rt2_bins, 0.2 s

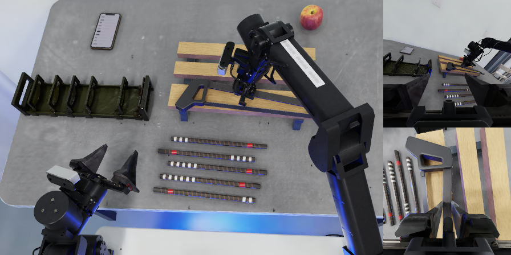R 445 -36 91, 4 31 -95, 97 -25 -4, 20. L 220 236 195, 91 -37 -17, -30 -88 36, 90. Camera -16 0 863, 41 10 -91, 5 -99 -9

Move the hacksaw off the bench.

0 123 121 136 127 128 129 255 128 128 128 128 128 128 0
